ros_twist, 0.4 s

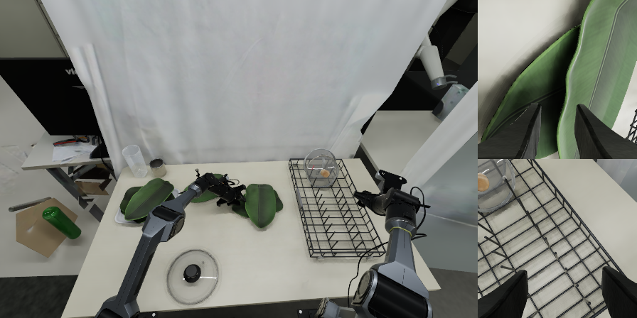R 303 -498 274, 48 -30 -82, -53 -85 -1, 62. L 473 -50 44, 8 -67 -74, 12 -73 67, 28. Camera -98 -7 913, 70 -3 -72, -2 -100 3

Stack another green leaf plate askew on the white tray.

right_twist: {linear: {x: 0.000, y: 0.000, z: 0.000}, angular: {x: 0.00, y: 0.00, z: 0.00}}
right_gripper: {position: 0.062}
left_twist: {linear: {x: 0.000, y: -0.001, z: -0.001}, angular: {x: -0.02, y: 0.01, z: 0.00}}
left_gripper: {position: 0.028}
